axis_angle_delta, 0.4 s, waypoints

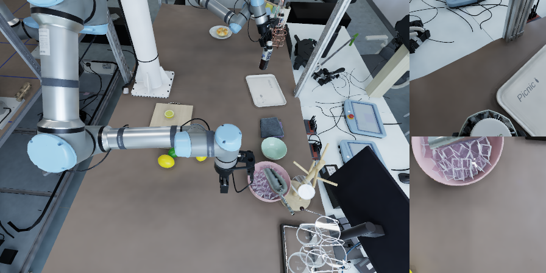R 484 -783 223, 3 0 -100, 5 -100 0, 88. L 772 233 177, 43 -25 -87, -51 -86 -1, 63. Camera 428 -1129 1017, -3 57 -82, 100 8 1

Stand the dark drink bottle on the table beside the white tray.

left position: 0.0 0.2 -0.6; rotation: -0.47 0.47 -0.75 0.1; gripper: 2.2
